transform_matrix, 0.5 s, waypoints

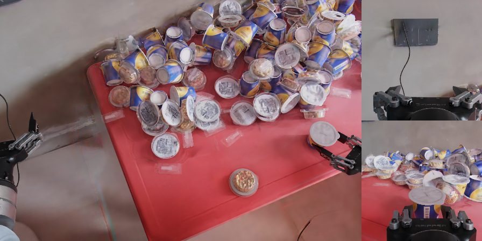R 347 -486 30, 87 41 -28, 43 -90 1, 56. L 549 224 243, 96 -11 -24, -12 -99 -3, 104. Camera 102 -2 887, 44 -15 -89, -33 -94 0
right matrix: 0.252 0.426 0.869 0.347 0.126 -0.905 0.407 -0.486 0.960 0.007 -0.281 0.030; gripper: 0.056
left matrix: 0.231 -0.124 0.965 0.549 -0.055 -0.992 -0.114 0.224 0.971 -0.027 -0.236 0.243; gripper: 0.104

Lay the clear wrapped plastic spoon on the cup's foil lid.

right matrix: 0.253 0.422 0.871 0.347 0.126 -0.907 0.403 -0.487 0.959 0.008 -0.282 0.029; gripper: 0.094
